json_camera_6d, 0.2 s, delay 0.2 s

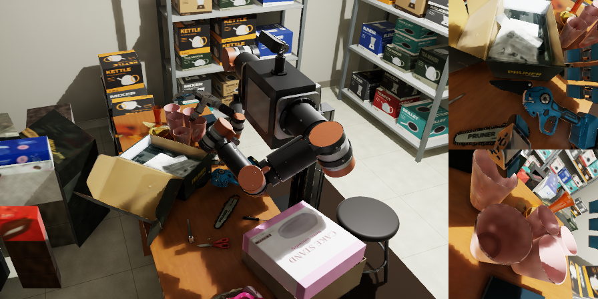R -191 -195 2288, -50 81 31, 36 53 -77, 141, tips -101 -34 149, -164 -200 127, -135 -219 125, -105 -237 123. L -22 36 1888, -42 80 43, -19 -53 82, 90, tips -102 51 143, -127 160 144, -97 172 142, -68 186 140. Camera 1305, 0 -83 -56
{"right": {"position": [-0.191, -0.195, 2.288], "rotation": [0.785, 0.271, 0.557, 0.364, 0.525, -0.769], "gripper": 0.141, "thumb": [-0.101, -0.034, 0.149], "index": [-0.164, -0.200, 0.127], "middle": [-0.135, -0.219, 0.125], "ring": [-0.105, -0.237, 0.123]}, "left": {"position": [-0.022, 0.036, 1.888], "rotation": [-0.889, -0.263, -0.375, -0.189, -0.534, 0.824], "gripper": 0.090, "thumb": [-0.102, 0.051, 0.143], "index": [-0.127, 0.160, 0.144], "middle": [-0.097, 0.172, 0.142], "ring": [-0.068, 0.186, 0.140]}}

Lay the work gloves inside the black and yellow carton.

{"right": {"position": [-0.191, -0.195, 2.288], "rotation": [0.785, 0.271, 0.557, 0.364, 0.525, -0.769], "gripper": 0.142, "thumb": [-0.102, -0.034, 0.149], "index": [-0.164, -0.200, 0.127], "middle": [-0.135, -0.219, 0.125], "ring": [-0.105, -0.237, 0.123]}, "left": {"position": [-0.030, 0.034, 1.861], "rotation": [-0.704, -0.532, -0.470, -0.024, -0.644, 0.765], "gripper": 0.109, "thumb": [-0.103, 0.048, 0.144], "index": [-0.135, 0.172, 0.142], "middle": [-0.104, 0.185, 0.141], "ring": [-0.075, 0.199, 0.139]}}
